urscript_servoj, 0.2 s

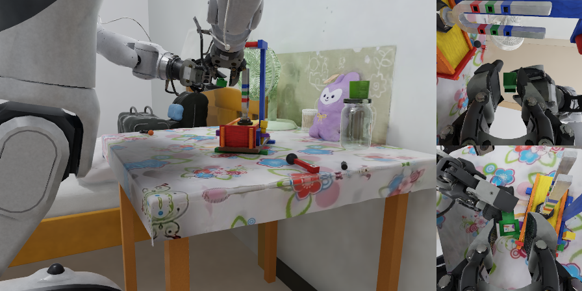R joints 2 -41 -26 -115 -8 2 9, 370 9 202, 28 79 -54, 90 -41 -14, 35. L joints 64 -37 -25 -115 -40 -4 11, 378 42 191, 65 -72 -24, 15 -19 97, 16. Camera -22 -813 207, 41 89 -20, 91 -42 0
servoj([0.0391, -0.7105, -0.4523, -2.0083, -0.1478, 0.0421, 0.1596]) # right
rq_move(180) # right
servoj([1.1111, -0.6430, -0.4332, -2.0006, -0.6911, -0.0716, 0.1866]) # left
rq_move(220) # left

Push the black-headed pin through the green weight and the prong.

servoj([0.0793, -0.6282, -0.4593, -2.0588, -0.1640, 0.0029, 0.1869]) # right
rq_move(179) # right
rq_move(246) # left
